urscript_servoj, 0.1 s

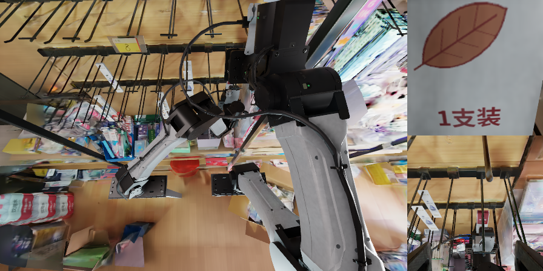R joints 9 51 69 -50 6 4, 273 -165 838, 85 2 -53, 2 -100 -1, 68. L joints -55 152 80 64 -54 -5, 434 -182 512, 100 0 -9, 0 -100 -3, 31. Camera -56 -54 1129, 39 -1 -92, -3 -100 0
servoj([0.1549, 0.8904, 1.1971, -0.8640, 0.1064, 0.0759]) # right
rq_move(79) # right
servoj([-0.9523, 2.6597, 1.3967, 1.1177, -0.9506, -0.0890]) # left
rq_move(174) # left

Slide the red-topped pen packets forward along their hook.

servoj([-0.9961, 2.6062, 1.3047, 1.1377, -0.9943, -0.1166]) # left
rq_move(199) # left
